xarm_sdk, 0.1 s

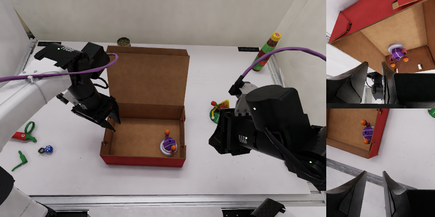R 189 -154 228, 55 35 -75, 21 -94 -28, 28. L 266 130 153, -6 -14 -99, 87 -49 2, 27. Camera -1 5 702, 51 -4 -86, -2 -100 4
right.set_servo_cartesian([189.3, -153.9, 227.5, -159.5, -36.5, 0.3])
right.set_gripper_position(265)
left.set_servo_cartesian([265.9, 130.0, 153.2, 178.8, 8.6, 60.7])
left.set_gripper_position(256)

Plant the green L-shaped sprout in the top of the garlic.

right.set_servo_cartesian([181.8, -131.1, 227.1, -155.9, -35.9, -9.9])
right.set_gripper_position(267)
left.set_servo_cartesian([261.2, 164.6, 156.0, 175.7, 6.1, 55.0])
left.set_gripper_position(248)
